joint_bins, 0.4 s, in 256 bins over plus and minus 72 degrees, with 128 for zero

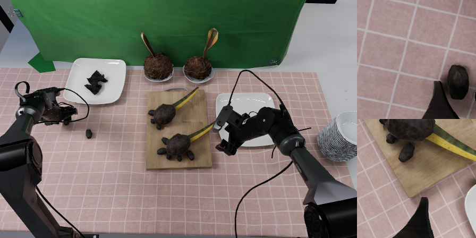R joints 11 89 -65 24 55 -62, 323 -155 134, 19 37 -91, 89 -46 0, 70. L joints 16 116 -82 -3 43 5, 435 428 32, 28 6 -96, 25 -97 1, 39. Camera -28 0 863, 50 -1 -87, 2 -100 2

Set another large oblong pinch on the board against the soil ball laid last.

128 128 128 128 128 128 179 128 130 128 128 126 128 97
